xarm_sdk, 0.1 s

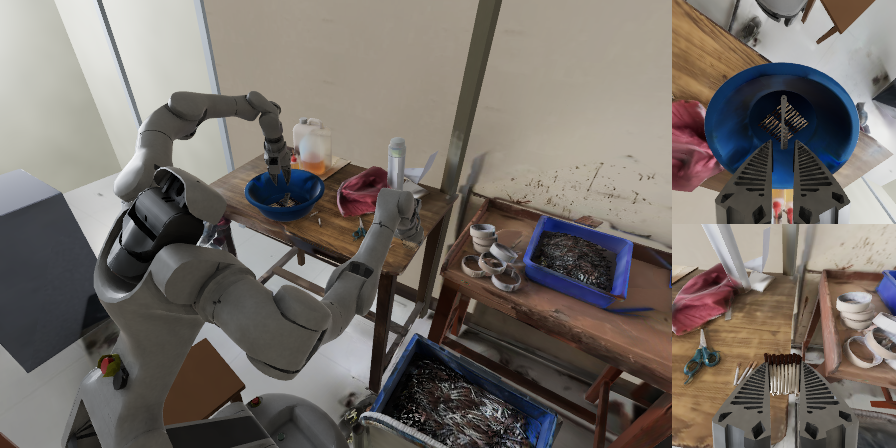R 754 -11 79, 61 19 -77, 30 -95 0, 54. L 606 553 164, 24 25 -94, -71 71 0, 37. Camera -147 -498 850, 59 57 -58, 70 -72 0
right.set_servo_cartesian([753.6, -11.5, 79.3, -179.8, -40.0, 17.3])
right.set_gripper_position(380)
left.set_servo_cartesian([606.3, 552.9, 164.4, 179.8, 20.4, -135.1])
left.set_gripper_position(264)

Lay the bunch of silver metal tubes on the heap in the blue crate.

right.set_servo_cartesian([732.2, -34.4, 77.4, -179.9, -39.0, 15.7])
right.set_gripper_position(94)
left.set_servo_cartesian([606.2, 552.8, 164.3, 179.8, 20.4, -135.1])
left.set_gripper_position(272)
